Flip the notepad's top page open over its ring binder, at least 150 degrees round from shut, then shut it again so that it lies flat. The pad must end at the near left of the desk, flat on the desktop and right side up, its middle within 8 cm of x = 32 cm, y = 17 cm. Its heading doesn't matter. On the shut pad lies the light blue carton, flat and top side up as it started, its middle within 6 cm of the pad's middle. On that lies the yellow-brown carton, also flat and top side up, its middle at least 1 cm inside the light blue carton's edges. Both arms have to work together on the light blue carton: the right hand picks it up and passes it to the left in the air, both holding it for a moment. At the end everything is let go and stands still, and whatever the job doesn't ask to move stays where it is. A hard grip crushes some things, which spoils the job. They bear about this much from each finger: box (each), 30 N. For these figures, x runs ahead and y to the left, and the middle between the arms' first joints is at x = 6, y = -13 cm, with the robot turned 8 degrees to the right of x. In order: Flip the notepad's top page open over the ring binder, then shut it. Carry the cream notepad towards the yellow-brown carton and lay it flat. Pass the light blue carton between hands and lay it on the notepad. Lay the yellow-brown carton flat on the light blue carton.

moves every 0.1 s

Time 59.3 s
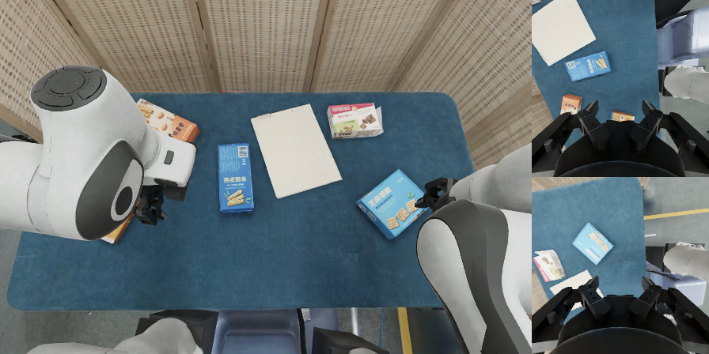C569 R573640276499600499486499401085e556556160 L449643293500600498484498401085e432556178

R505500499 L513507504502498500460
R510500499 L526513507504497500460
R514500498 L538521509505495500460
R515500498 L535522506503496500467
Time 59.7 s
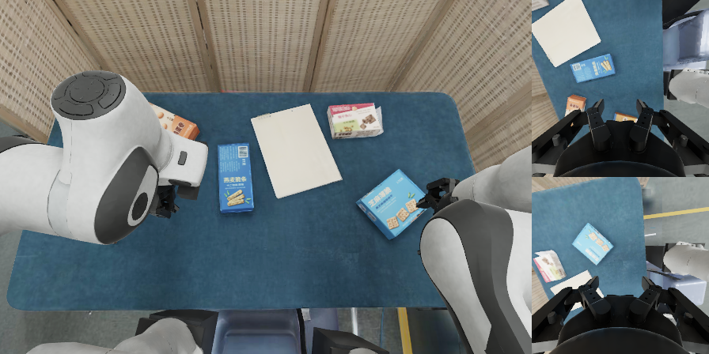C569 R574640276498600499485499401085e556556160 L455644295499600502485502401059e433555179

R518500498 L537525507503495500476
R520500498 L539526509504494499485
R522500497 L543528510505493499494
R519500498 L536524507503495499500
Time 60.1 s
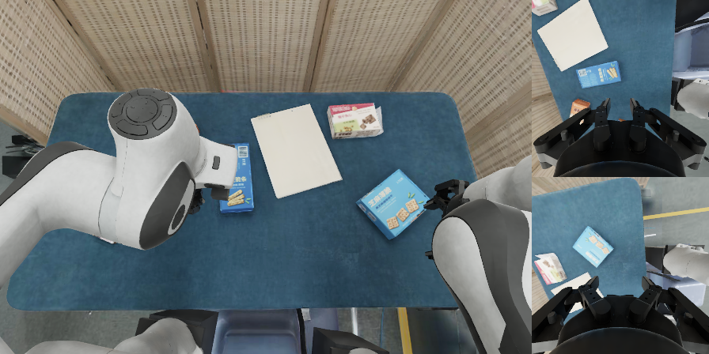C569 R578640275498600500485499401085e556556159 L466650298498600508489508401040e435553183

R519500498 L537525506503495499500
R519500498 L538525508503494499500
R521500498 L543527509504493499500
R519500499 L535524507503494499500
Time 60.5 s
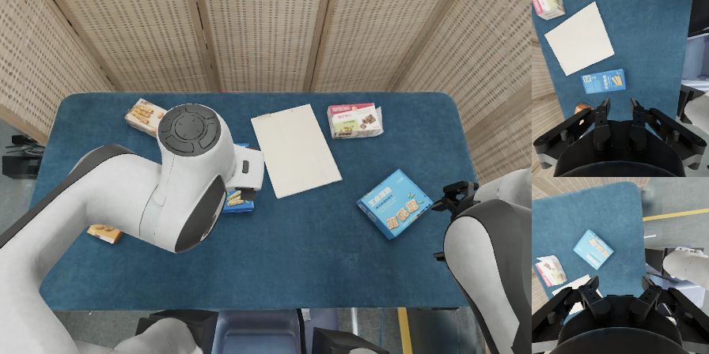C569 R581640275498600500485500401085e556556159 L476655301497599513493513401040e438551189

R520500499 L537525507503495499500
R520500499 L539525509503494499500
R522500499 L543526511504494499500
R519501499 L535522510503495499500
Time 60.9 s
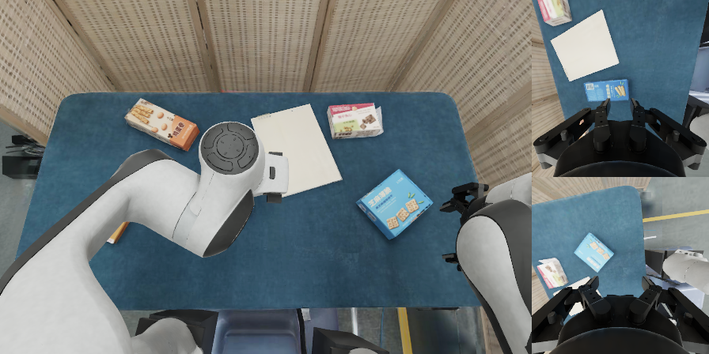C569 R585640274498600500485500401085e556556159 L487661302497598518498518402040e441550196

R520501500 L535523512503495500500
R521502500 L535524515504494500500
R523502499 L540526517505493501500
R520502500 L534523514503495500500
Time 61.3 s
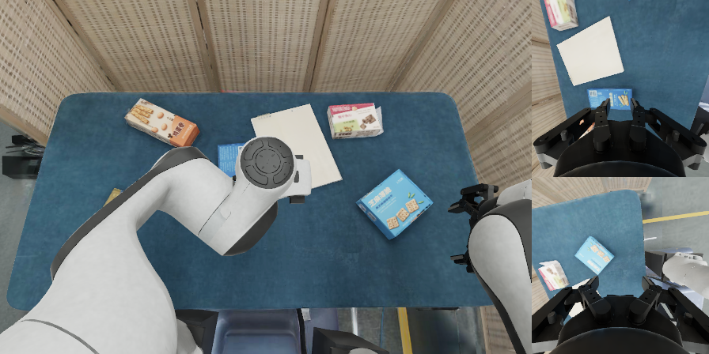C569 R589640274498600501485500401085e556556160 L497666305495597523502524403040e446549204

R520502500 L537524513503495499500
R521501500 L538525514503494499500
R523501499 L542527516504494499500
R520502499 L536523512502495499500
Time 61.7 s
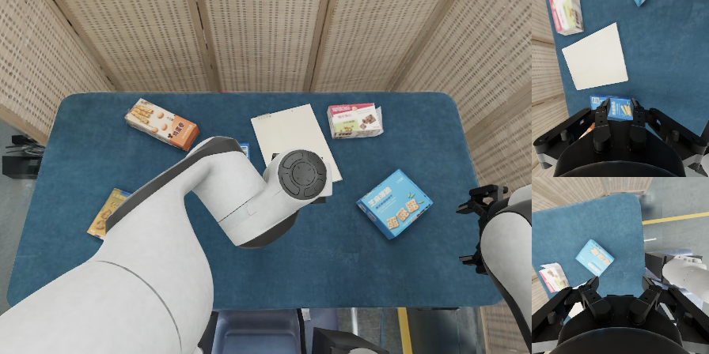C569 R593640273498600501485500401085e556556161 L506672308493595529506529405040e449549215

R520502499 L539524513502495498500
R521502499 L541525514503494498500
R523502499 L546526515504494498500
R520502499 L539524511502495498500
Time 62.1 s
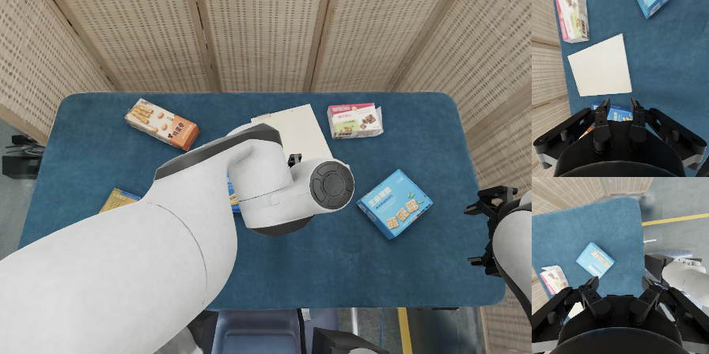C569 R597640273498600501485500401085e557555162 L517676312493594535509535407040e451550228

R520502499 L539525511501494498500
R521502499 L540525512502493500500
R523502499 L544526513503493500500
R520502499 L537523511502494501500
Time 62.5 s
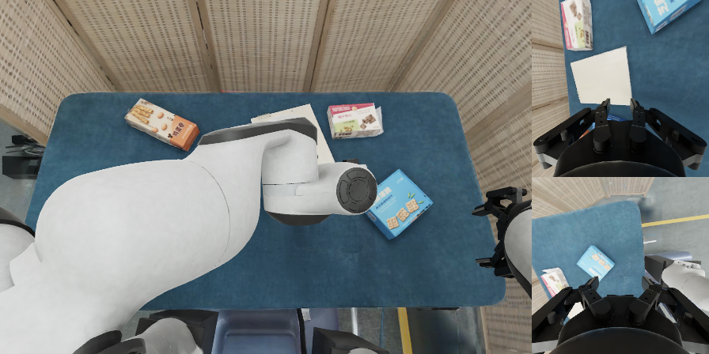C569 R600640272498600501485500401085e557555163 L528681314492592538514539409040e454555241

R521502499 L537525511502494501500
R521502499 L538527513503494501500
R523502499 L542529515505493501500
R520502499 L535526513504494501500
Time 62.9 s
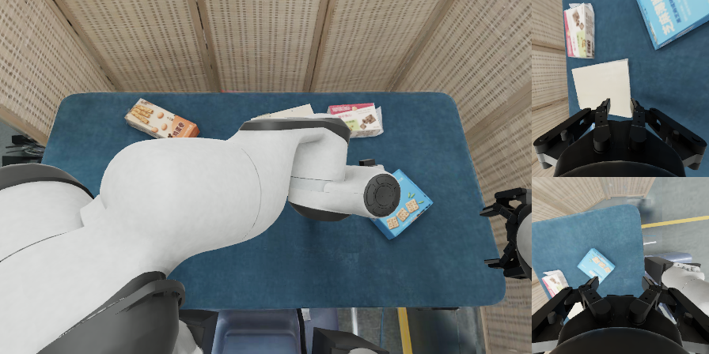C569 R604640272498600501485501401085e557554164 L538686317491591541518542411040e459560251

R521502499 L536528513504494501500
R522502498 L537529514504494501500
R522502498 L538530515505494502500
R520502498 L534528513505495502500
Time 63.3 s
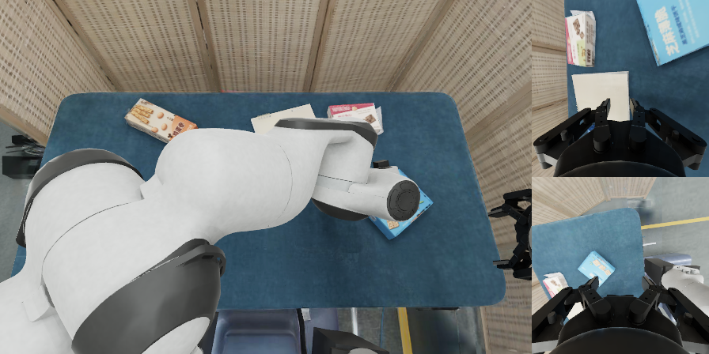C569 R608640272498600501485501401085e558554165 L548692320488589544522546414040e466567257

R519502499 L527529511504496501500
R518502499 L520529510503496501500
R517502499 L514527509502497501500
R516502499 L511524508502497501500
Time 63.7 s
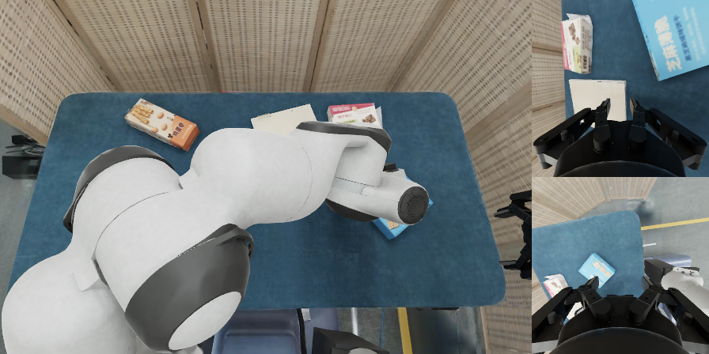C569 R611640271498600501485501401085e558553166 L553698321488588546524547415040e471573262

R515502499 L510521507502497501500
R513502499 L509518506502498501500
R513502499 L508517505502498502500
R513502499 L507516505503498502500
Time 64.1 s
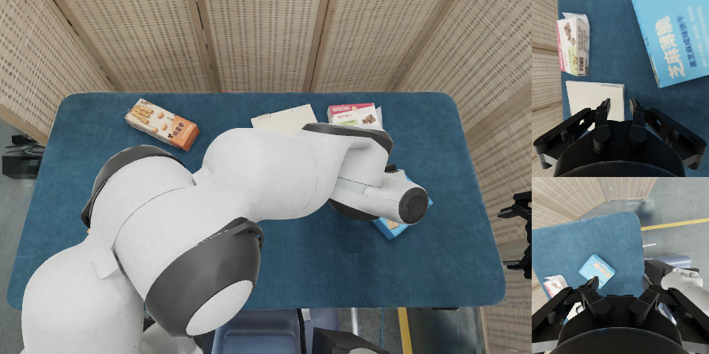C569 R612640271498600501485500401085e559553167 L555702322487588546524548416040e474577263

R513502498 L507516504503498502500
R512502498 L507515504502498501500
R511502499 L505512503
R510502499 L503509504
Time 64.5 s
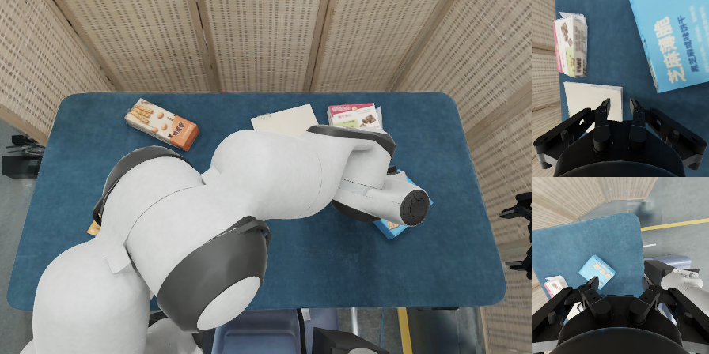C569 R613640271498600501485500401085e559553167 L556704322487588546525548416040e475579264

R509502499 L502507504
R508502499 L502506504
R505502500 L502507503
R503501500 L502507502
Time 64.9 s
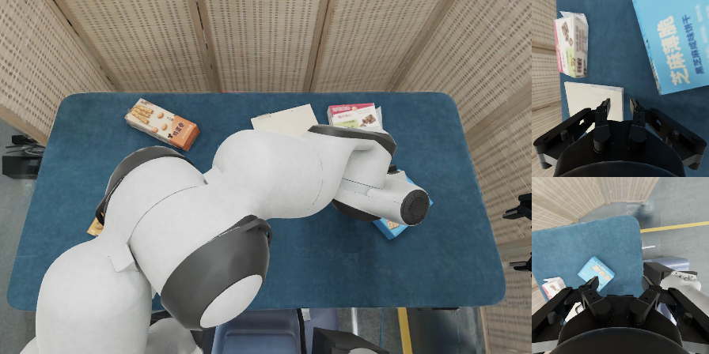C569 R615640271499600499486499401085e559552169 L557705323486587547525549417040e476579265

L502505501
L501503500
hold
hold
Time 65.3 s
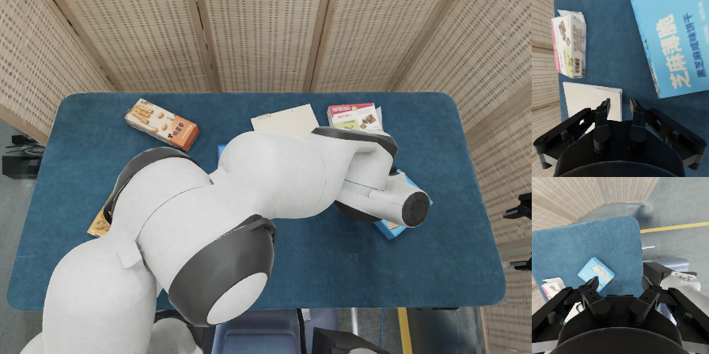C569 R616640271499600499486499401085e559552169 L557706323485587547525550417040e477581265

L499498501
L499498500
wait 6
L498503505
L496508511
L495513515
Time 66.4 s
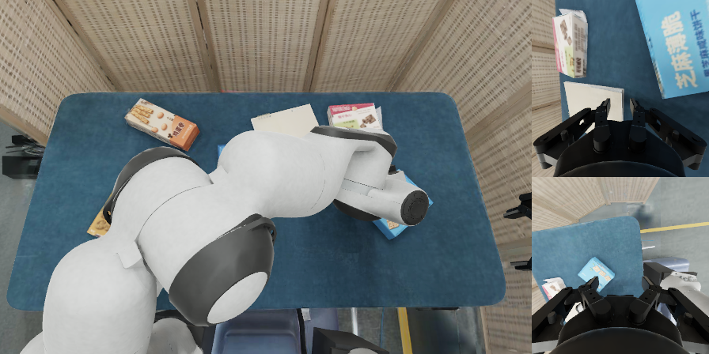C569 R616640271499600499486499401085e559552169 L556706325485586548526550417040e477581265

L497517518500499500500
L500518515
L504517512
L506515508
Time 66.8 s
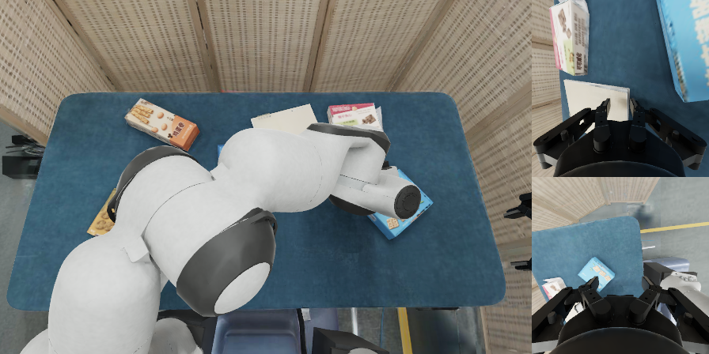C569 R616640271499600500486499401085e559552169 L554709329483586548526551418040e477583267

L507513506
L507511505
L507510504
L506509506
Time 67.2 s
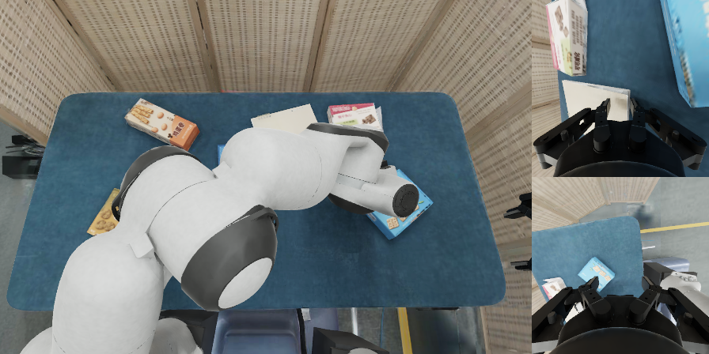C569 R616640271499600500486499401085e559552169 L553711330482586548526551418040e478584268

L505508507
L505506509
L504505510499502498500
L504500511499502498500
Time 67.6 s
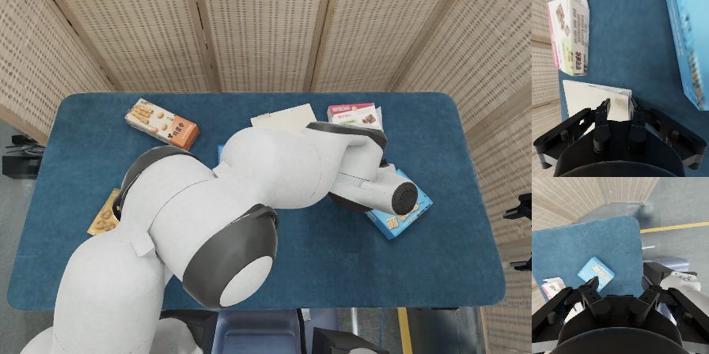C569 R616640271499600499486499401085e559552169 L553711331482586548527552419040e478585268

L504496511498502498500
L504491511499502498500
L502487511499502498500
L500482511
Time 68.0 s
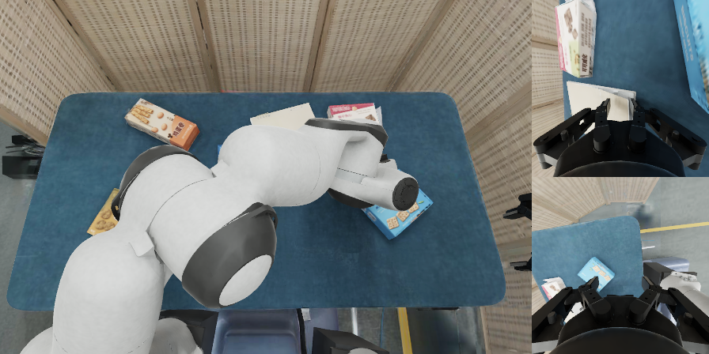C569 R615640271499600499486499401085e559552169 L554709334483585550527553419040e477584268

L498479512500502499500
L497478513
L496478514500502500500
L495484512
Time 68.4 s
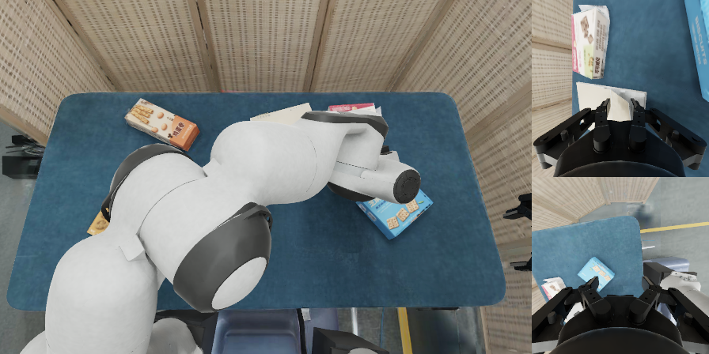C569 R615640271499600499486499401085e559552169 L553703339483584552527555421040e476582268

L495489510
L496493508
L496495508498501501500
L496495508
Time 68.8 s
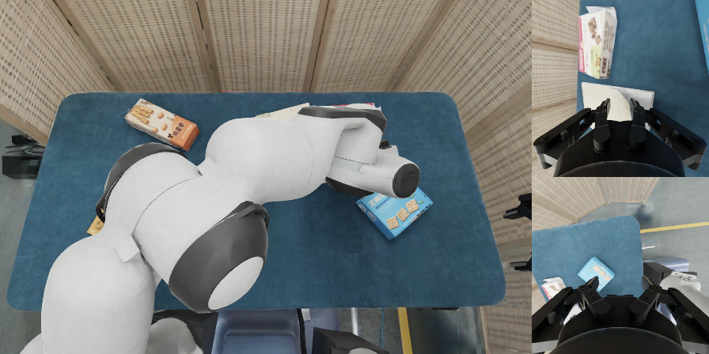C569 R615640271499600499486499401085e559552169 L552701342483583553526556421040e475582267

L497496505
L498497503
L499498500
L499498499
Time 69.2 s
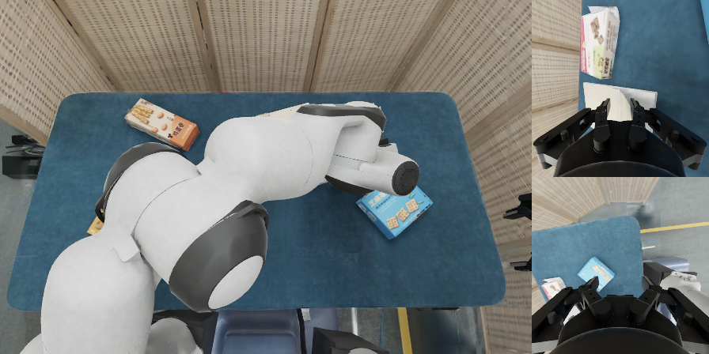C569 R615640271499600499486499401085e559552169 L552700343483583553526556421040e475582268

L499498499
L499498499
L499498500
L499498500
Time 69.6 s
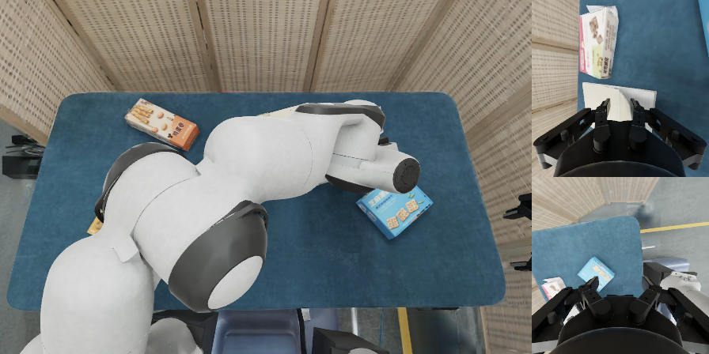C569 R615640271499600499486499401085e559552169 L551700342483584552525554420040e475581267

hold
hold
hold
hold
hold
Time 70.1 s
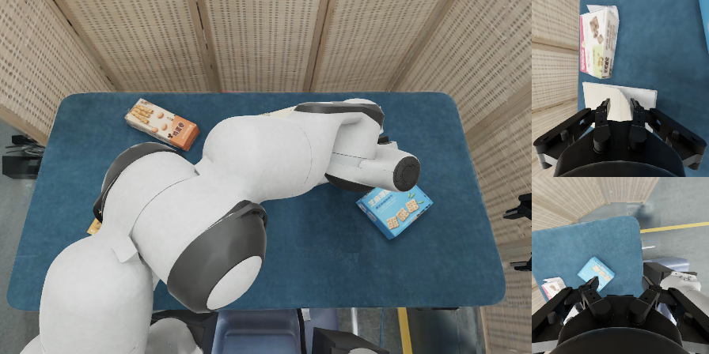C569 R615640271499600499486499401085e559552169 L551699343483584551525554420040e474581267

L501499497500500499460
L502496494500500499460
L502493491500500499463
L503491489501500499472
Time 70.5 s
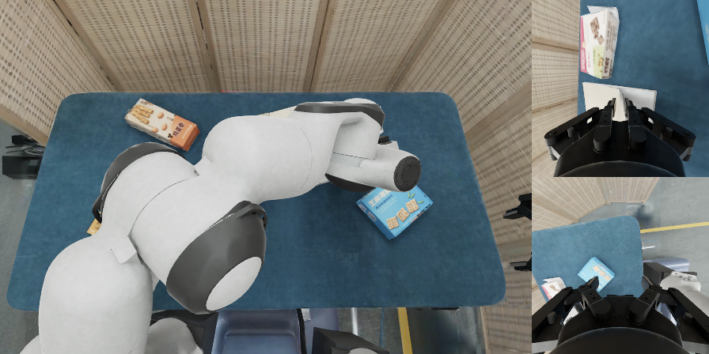C569 R615640271499600499486499401085e559552169 L552699342483584551525554420014e474581267

L503489487501500500481
L502489486501499500490
L502488485
L502488484
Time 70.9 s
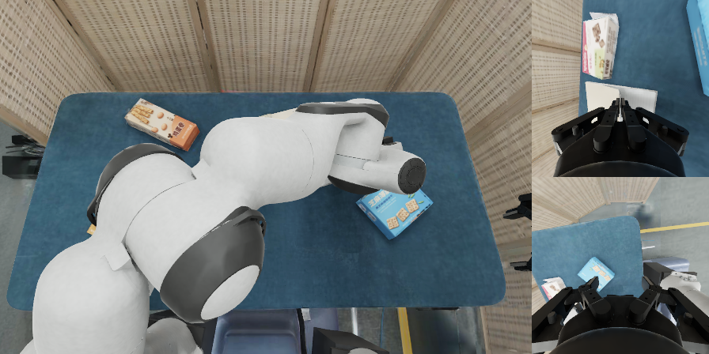C569 R615640271499600499486499401085e559552169 L553696340484584552526554420004e474579265

L502480481497498500500
L501472478495498499496
L500458475491499498496
L498448474488500498496
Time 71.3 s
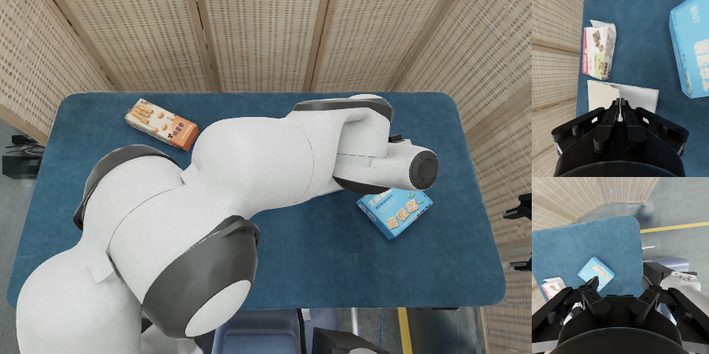C569 R615640271499600499486499401085e559552169 L556688335486588545528547417004e472574262

L494440481487500498496
L491436487487500498496
L486438503490500499496
L483441516493500500496
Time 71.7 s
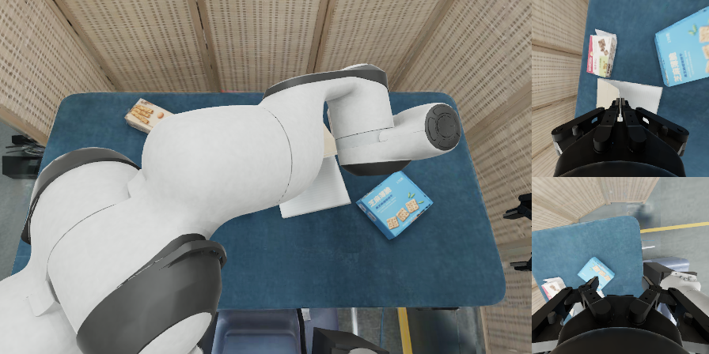C569 R615640271499600499486499401085e559552169 L555668334491594534530535411004e465567258

L480447533495500501496
L480453544496500502496
L482464545496499502496
L485473543495499501496
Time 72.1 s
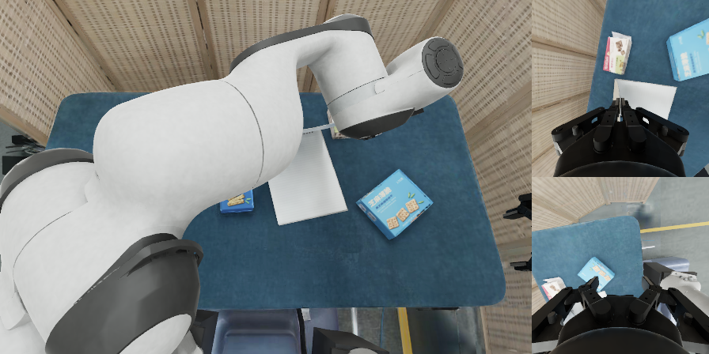C569 R615640271499600499486499401085e559552169 L548653346491594532530533411004e461565257

L489480541495499501496
L496491529495500501496
L497494531495500500496
L496494535494500500496
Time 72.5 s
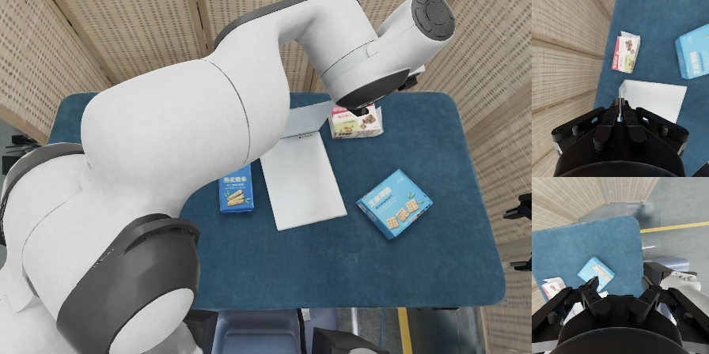C569 R615640271499600499486499401085e559552169 L544647356491595529530531410004e460567260

L494492540494499500496
L491492546494499499496
L491494549494499499496
L494498540495499499496
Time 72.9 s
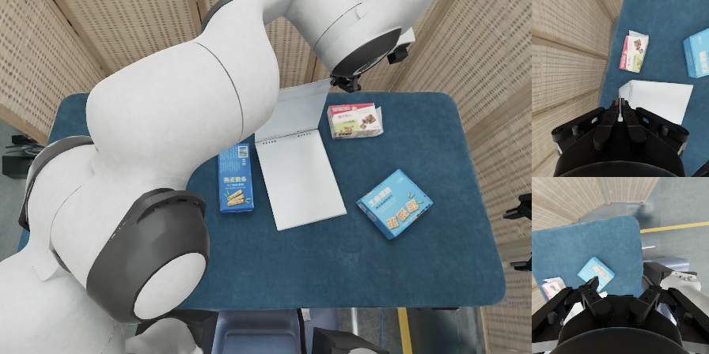C569 R615640271499600499486499401085e559552169 L540643368492596526530527408004e461572266

L496504538496499500496
L497510537497499500496
L496520538500499501496
L495530539503499502496
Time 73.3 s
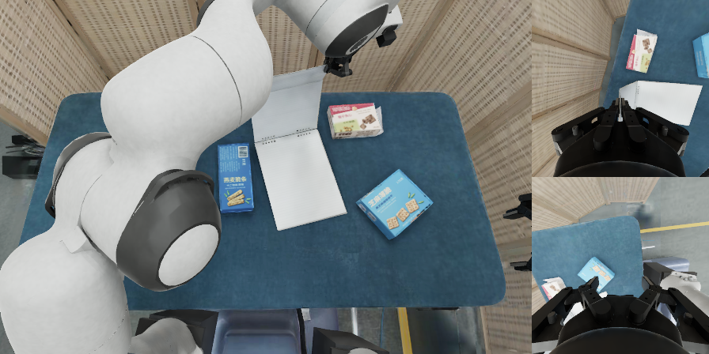C569 R615640271499600499486499401085e559552169 L536646377493597524530525408004e462578271

L497528531504499502496
L500531528510499504496
L502532524515499505496
L503526517513499505496
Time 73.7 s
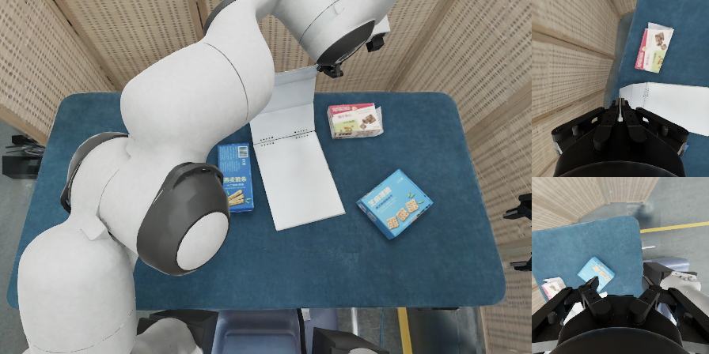C569 R615640271499600499486499401085e559552169 L535654385490594531528533410004e464582274

L503528508515498505496
L503526504517498505496
L501525501517498505496
L499521497516498505496
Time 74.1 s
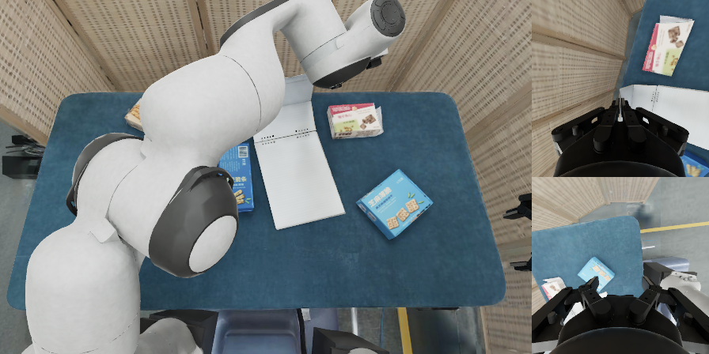C569 R615640271499600499486499401085e559552169 L536662387486589544526546415004e466583274

L498515496514498504496
L497510496512498504496
L496507496511498503496
L496507497510498503496
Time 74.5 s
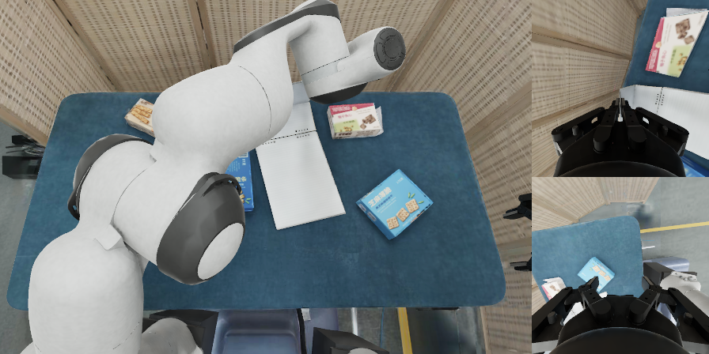C569 R615640271499600499486499401085e559552169 L537666386483583552525555420004e467582272

L496508497510498503496
L496509497509498503496
L497507497508498502496
L498504498506498501496
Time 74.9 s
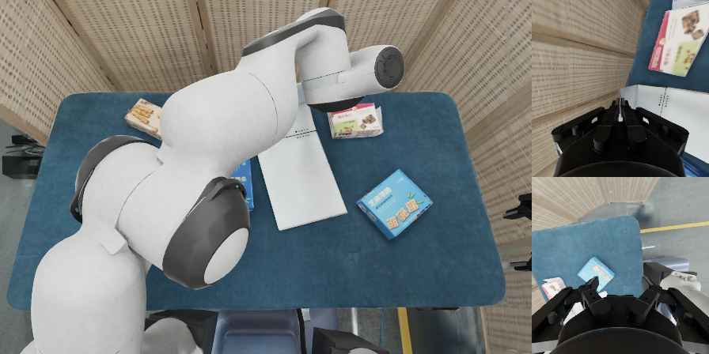C569 R615640271499600499486499401085e559552169 L536668386481580557524560424004e469582271

L498501498504499500496
L498500498503499500496
L498500498503499500496
L499501498503499500496
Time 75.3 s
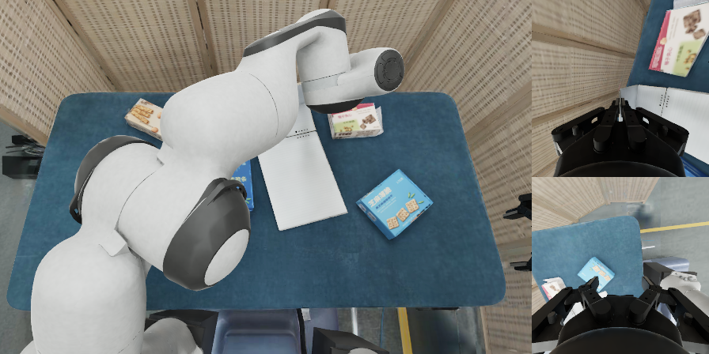C569 R615640271499600499486499401085e559552169 L536668386480579558524561425004e469581271

L499501498
hold
hold
hold
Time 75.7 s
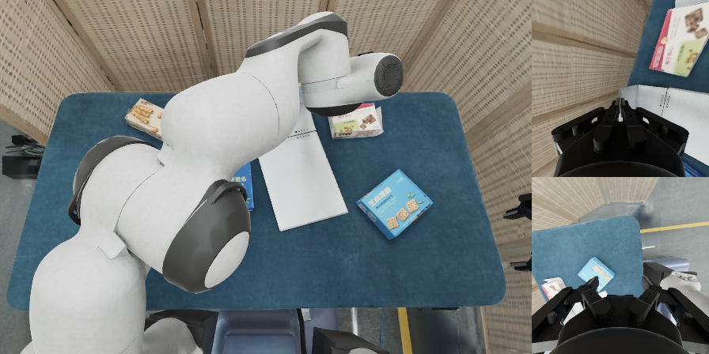C569 R615640271499600499486499401085e559552169 L536669385480578559524563426004e469581270

hold
hold
hold
L501488500493500498496
L501476500485500495496
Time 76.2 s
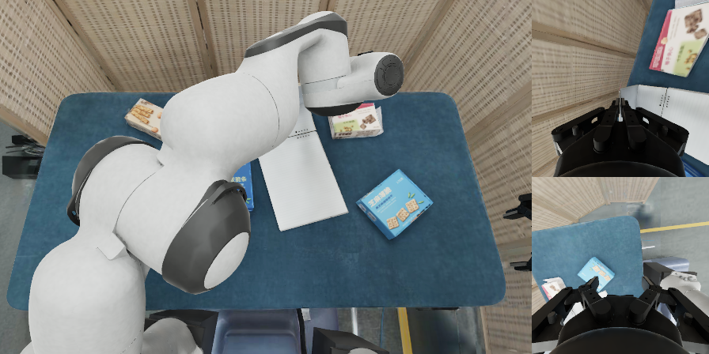C569 R615640271499600499486499401085e559552169 L536668385481579558525561425004e468580270

L502463494478500493496
L503454491474501492496
L507454479474501493496
L512458468476502494496
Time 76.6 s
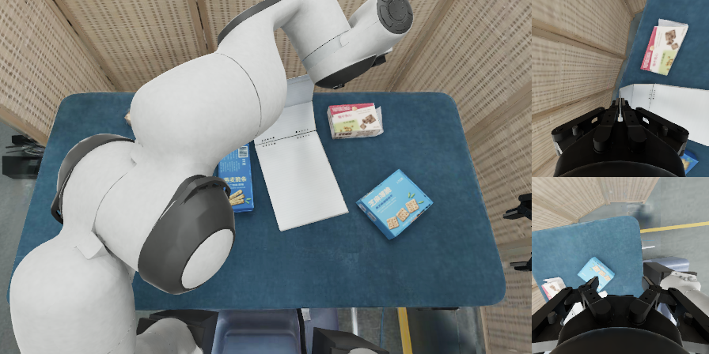C569 R615640271499600499486499401085e559552169 L536654382486591540531542415004e465578270

L517470459481503495496
L519478455486503496496
L517484457489503497496
L514491454493503499496
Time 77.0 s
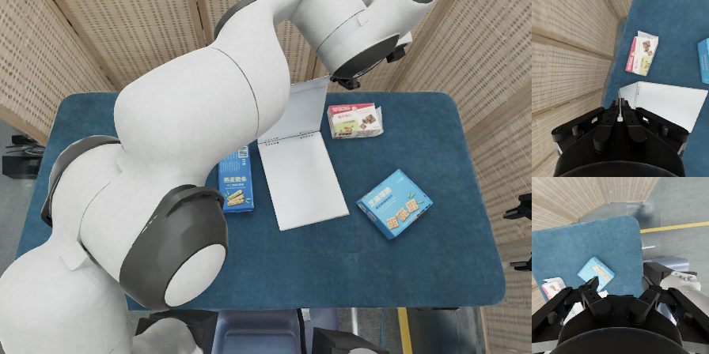C569 R615640271499600499486499401085e559552169 L542647371491595530532532411004e464574267

L511495451496502500496
L511498447498501501496
L508498459
L508504460
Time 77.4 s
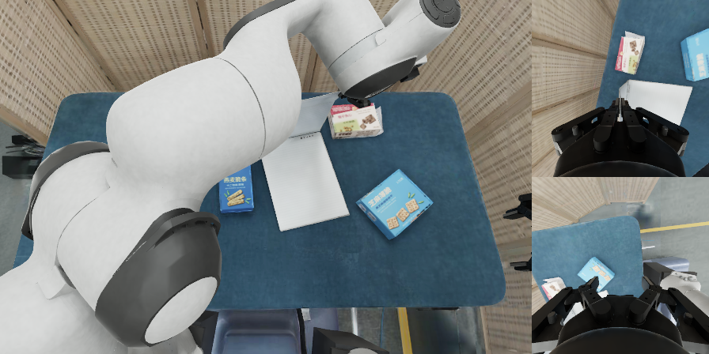C569 R615640271499600499486499401085e559552169 L546647359489595530530532410004e464569261

L509509461
L510515457499500499496
L509512465
L509515464
